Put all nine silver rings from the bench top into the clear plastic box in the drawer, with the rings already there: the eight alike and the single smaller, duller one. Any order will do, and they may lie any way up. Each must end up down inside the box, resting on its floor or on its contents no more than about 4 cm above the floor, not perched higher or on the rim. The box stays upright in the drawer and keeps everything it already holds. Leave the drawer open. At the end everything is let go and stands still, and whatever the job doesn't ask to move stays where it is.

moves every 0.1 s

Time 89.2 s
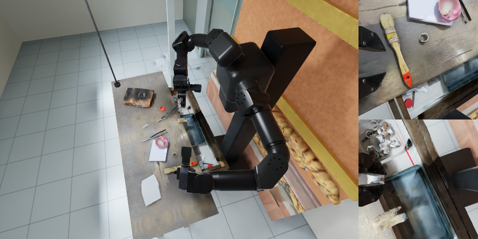C555 R508758463506600504490504401015e514683544 L507749336503591542600500492038e586665308

R509516568509481511490
R508522566509482510490
R508535555508486507490
R506545543506488505490
R504548528504493502490
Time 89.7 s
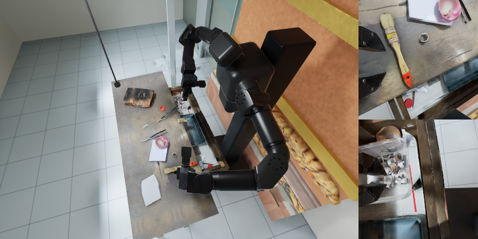C555 R509774489486598515516517403015e526677556 L507749336503591542600500492038e586665308

R502546518503498500490
R501538509
R501531506
R500522503
R500515502
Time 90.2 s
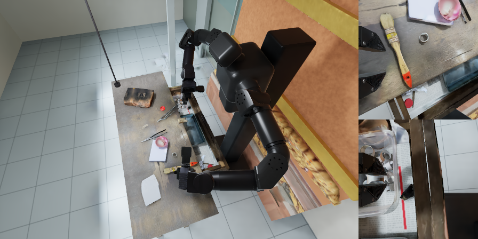C555 R508790494486598516517519403015e526682554 L507749336503591542600500492038e586665308

R500507500
R500502500
hold
hold
R500500499499500500524
